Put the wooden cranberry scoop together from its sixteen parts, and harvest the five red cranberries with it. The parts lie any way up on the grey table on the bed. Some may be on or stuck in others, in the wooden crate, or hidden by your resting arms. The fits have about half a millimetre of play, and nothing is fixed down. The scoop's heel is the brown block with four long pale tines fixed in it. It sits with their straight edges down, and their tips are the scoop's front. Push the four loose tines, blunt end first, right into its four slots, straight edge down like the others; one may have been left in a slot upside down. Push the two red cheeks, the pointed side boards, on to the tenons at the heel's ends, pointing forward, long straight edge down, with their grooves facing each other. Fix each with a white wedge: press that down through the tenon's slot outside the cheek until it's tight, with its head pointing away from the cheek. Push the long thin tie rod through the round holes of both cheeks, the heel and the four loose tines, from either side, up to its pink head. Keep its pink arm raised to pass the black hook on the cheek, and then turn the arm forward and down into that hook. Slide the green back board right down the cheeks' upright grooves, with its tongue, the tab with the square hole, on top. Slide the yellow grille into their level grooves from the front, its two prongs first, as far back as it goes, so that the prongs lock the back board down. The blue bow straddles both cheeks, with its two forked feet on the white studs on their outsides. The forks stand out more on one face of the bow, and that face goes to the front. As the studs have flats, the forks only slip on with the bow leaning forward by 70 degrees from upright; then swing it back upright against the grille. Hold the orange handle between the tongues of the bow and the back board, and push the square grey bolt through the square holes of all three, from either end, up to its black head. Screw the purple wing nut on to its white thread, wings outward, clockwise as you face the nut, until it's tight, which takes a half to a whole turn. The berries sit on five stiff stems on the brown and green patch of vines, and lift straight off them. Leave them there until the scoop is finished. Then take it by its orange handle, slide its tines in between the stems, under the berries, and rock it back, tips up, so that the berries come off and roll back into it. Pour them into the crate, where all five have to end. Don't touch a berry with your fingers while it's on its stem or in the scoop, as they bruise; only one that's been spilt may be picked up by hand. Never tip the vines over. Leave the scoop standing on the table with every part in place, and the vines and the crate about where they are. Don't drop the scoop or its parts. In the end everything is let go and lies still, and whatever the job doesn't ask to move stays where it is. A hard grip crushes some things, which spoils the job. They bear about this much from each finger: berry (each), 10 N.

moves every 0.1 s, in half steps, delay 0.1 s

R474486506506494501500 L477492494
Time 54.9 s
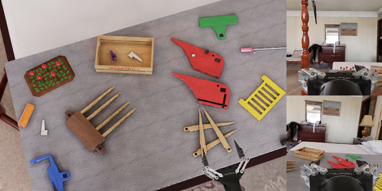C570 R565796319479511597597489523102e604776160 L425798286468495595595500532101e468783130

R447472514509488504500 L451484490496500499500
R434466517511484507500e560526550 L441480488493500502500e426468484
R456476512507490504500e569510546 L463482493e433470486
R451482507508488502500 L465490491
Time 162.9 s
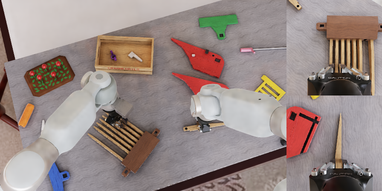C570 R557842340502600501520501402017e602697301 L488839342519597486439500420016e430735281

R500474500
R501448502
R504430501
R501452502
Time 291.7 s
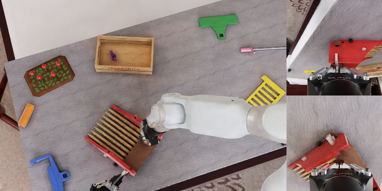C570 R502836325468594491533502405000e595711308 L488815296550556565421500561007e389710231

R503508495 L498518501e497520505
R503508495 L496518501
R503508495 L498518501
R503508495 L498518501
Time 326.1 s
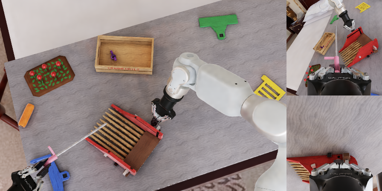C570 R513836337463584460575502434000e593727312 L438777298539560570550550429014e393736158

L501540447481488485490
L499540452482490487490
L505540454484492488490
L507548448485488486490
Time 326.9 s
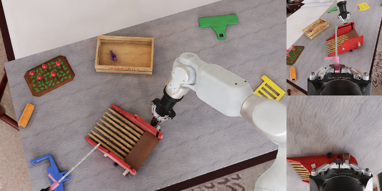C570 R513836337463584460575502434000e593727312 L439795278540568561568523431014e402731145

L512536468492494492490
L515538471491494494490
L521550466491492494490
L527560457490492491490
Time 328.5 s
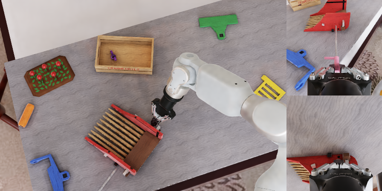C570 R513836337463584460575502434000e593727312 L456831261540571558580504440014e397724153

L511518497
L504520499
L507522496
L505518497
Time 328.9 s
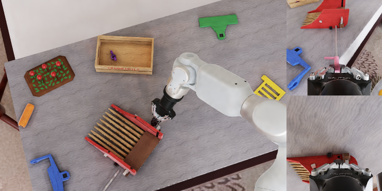C570 R513836337463584460575502434000e593727312 L457835261540571557580503440014e394725158

L504516499
L504516499
L505516497
L505514497
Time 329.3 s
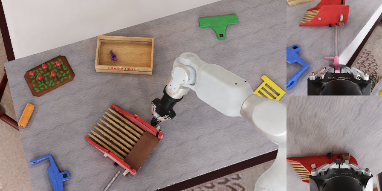C570 R513836337463584460575502434000e593727312 L458838261541571557580503440014e392726160

L502508499
hold
hold
hold
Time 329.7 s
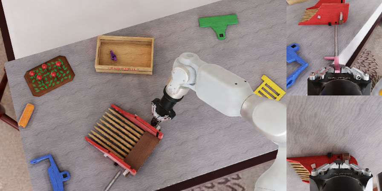C570 R513836337463584460575502434000e593727312 L458839261541572557580503440014e391727162

L505500505
L508500510
L509498513502500499490
L511498513
L506500508
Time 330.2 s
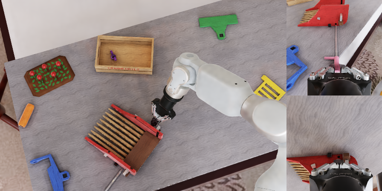C570 R513836337463584460575502434000e593727312 L459839263541571558580503440014e390728164

hold
hold
hold
L501500502
L503500505
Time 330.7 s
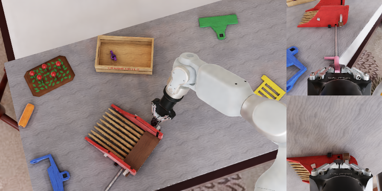C570 R513836337463584460575502434000e593727312 L460839263541571558580503440014e389729165

L508500510
L511500515
L513498514
L511498513
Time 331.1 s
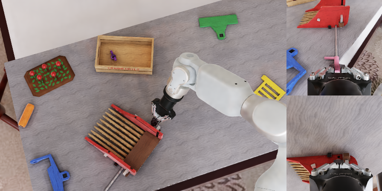C570 R513836337463584460575502434000e593727312 L461840266541571558580503440014e388730167

L510498511
L510498511
L511498513
L510498511
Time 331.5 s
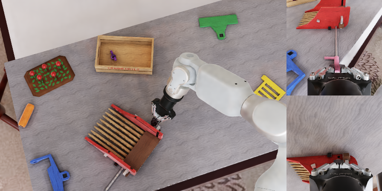C570 R513836337463584460575502434000e593727312 L463840268541571557580503440014e387732170

L507496506
L503496503
L503496503
L504496501
L504496501
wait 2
L513498515505500505490
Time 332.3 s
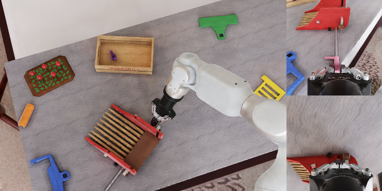C570 R513836337463584460575502434000e593727312 L463840268541571557580503440014e386733173

L523498530508500510490
L531500532508502510490
L533498533510502511490
L533498533509502513490
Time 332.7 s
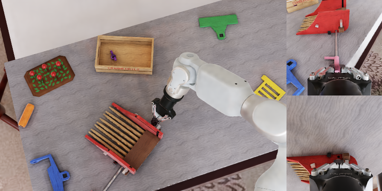C570 R513836337463584461575502434000e593727312 L467839275534570562580514441014e383738183

L534500531507502512490
R498500493 L540496537513502514490
R495500488 L542496539516504518490
R496500491 L544496538518504521490
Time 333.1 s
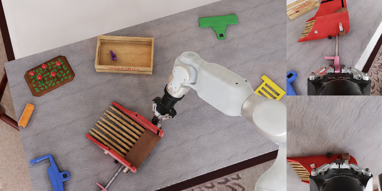C570 R514836338463585461574502433000e593727312 L472840283524569568577529443014e382746199

R496500493 L542496539520504521490
R497500495 L542498537519504523490e526574589
R497500495 L536500540519502523490e533576584
L525502523511502513490
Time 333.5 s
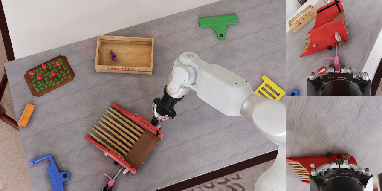C570 R514836337463584461575501434000e593727312 L479839291514562577570549448014e385758217

L520502519506502510490
L517502523508500510490
L518502521506500508490
L515502516e516504545
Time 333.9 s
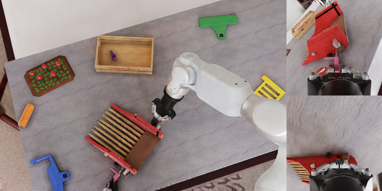C570 R513836337463584460575501434000e593727312 L482840294510559580566556450014e390765226

L513502515e514494545
L513500515
L506502510
L506502510
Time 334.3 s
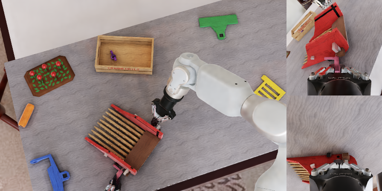C570 R513836337463584460575501434000e593727312 L484840297509559580566556451014e392765233

L508502510e509490531
L509502513e511488538
L507500512
L504502507
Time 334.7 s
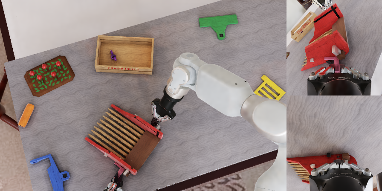C570 R513836337463584460575501434000e593727312 L486840299509559580566556451014e393765236

hold
hold
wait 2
L502502500493500488490
L502502500483500475490
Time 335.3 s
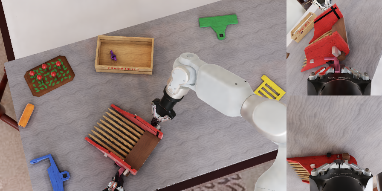C570 R513836337463584460575501434000e593727312 L486840299511560579568553450014e392762235

L498500500480500472490
L498500500480500472490
L498502501481500475490
L498502501483500475490
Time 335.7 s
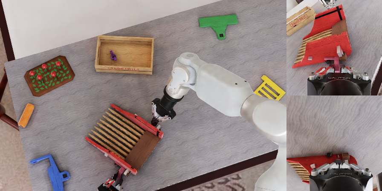C570 R514836337463584460575501434000e593727312 L486839299525567570576531443014e387755228

L498502501483500477490
L496502501483500477490
L498502501483500477490
L496502501482498479490
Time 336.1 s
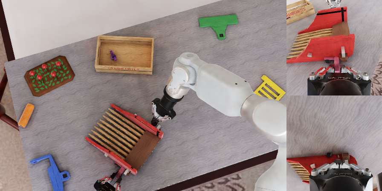C570 R514836337463584461575501434000e593727312 L487839299537570561580509440014e384749221

L496502501484498480490
L498502501485500478490
L496502501491500487490
L495502503
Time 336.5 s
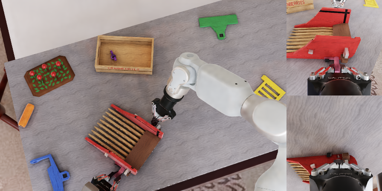C570 R513836337463584461575501434000e593727312 L487839299547570554580493440014e383747218

L496502501
L496502501
L496502501
L496502501
L496502501
L498502501
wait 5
L498502501500500500514
L498502501500500500513
L498502500500500500510
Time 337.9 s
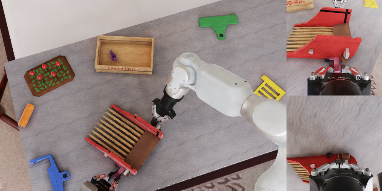C570 R513836336463584460575502434000e593727312 L486839299546571554580493441023e383747217

R505502505 L505498497
R505502505 L505498497
R505502505 L505498497
R503500505 L503498497
R518486521
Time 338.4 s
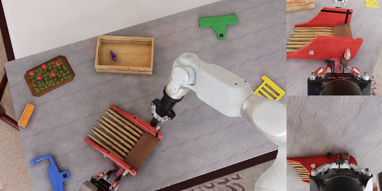C570 R513836337463584460575502434000e594727312 L486839299546570554580492441025e383747217

R534470537
R542468556501516504500
R545472560504532509500
R548484555504536509500
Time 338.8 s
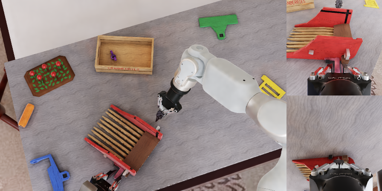C570 R520830346457583465568504427000e598726310 L486839299547570554580492441025e383747217

R544490548502536509500
R540494545502536509540
R543496543502536509540
R541496543502536509540
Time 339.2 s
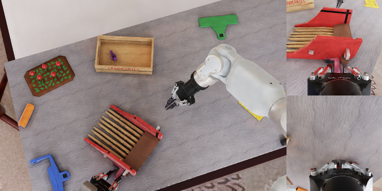C570 R528829356444580480546510412028e611726305 L486839299547570554580492440025e383747217

R541498543502536509522
R543498543502536509510
R543500543502536509500
R541500541502536509500
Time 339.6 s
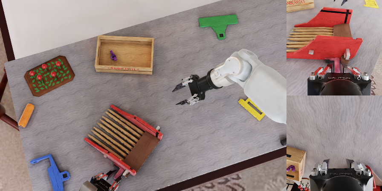C570 R536828366436577498520514403049e620727299 L486839299547570554580492440025e383747217

R540500541500536508500
R540500541500536508500e538520470
R539500542502534509500e538520470
R539502542502534509500
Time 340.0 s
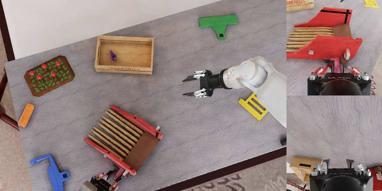C570 R544828376433572516493516402049e627729293 L486839299547570554580492440025e383747217

R539502542502536509500
R540502541502536509500
R540504539502536509500
R538504540502536509500
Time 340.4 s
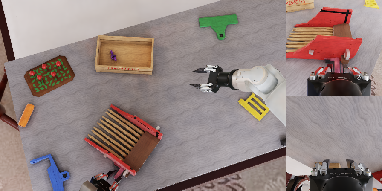C570 R552828386436568536466517407049e632732289 L486839299547570554580492440025e383747217

R538504540502534509500
R540504541502534509500
R541504541502536509500
R540506541502536509500
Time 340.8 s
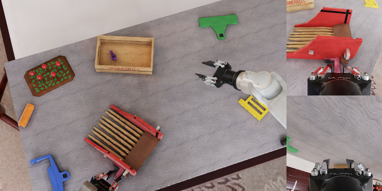C570 R560828396443562554442516420049e635734286 L486839299547570554580492440025e383747217

R538506540502534509500
R540508541500534508500
R540508541500534508500e503524495
R539506542502534509500e500526498
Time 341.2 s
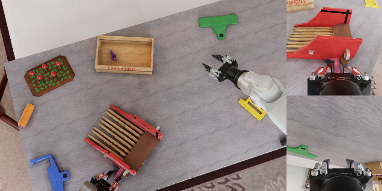C570 R568829406455558568423513438049e635737286 L486839299547570554580492440025e383747217

R539508542502536509500
R539510544502536509500
R532508545504534509500
R535510542502532507500
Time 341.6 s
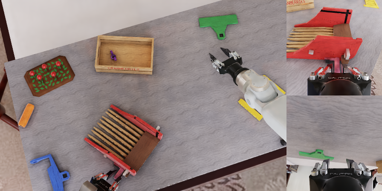C570 R576830416471554579408508461049e633741287 L486839299547570554580492440025e383747217

R529510534501526506500
R523506530502522507500
R519508525501518504500
R514510518500512502500
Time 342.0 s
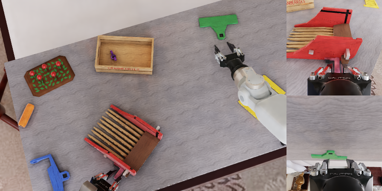C570 R582832422483552583403504477049e630744290 L486839299547570554580492440025e383747217

R510508517501510502500
R511508513501508502500
R508508510500506502500
R511504513500508502500
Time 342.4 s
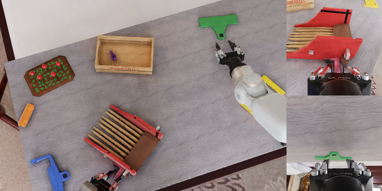C570 R584833425487552585402503483049e628746292 L486839299547570554580492440025e383747217

R509504513500508502500
R506504510502506500500
R505504505
hold
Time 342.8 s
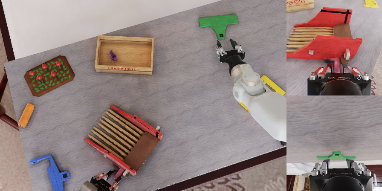C570 R585834427490551585401503487049e626748293 L486839299547570554580492440025e383747217

hold
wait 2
R499512522
R496526542498502500500
R497528545
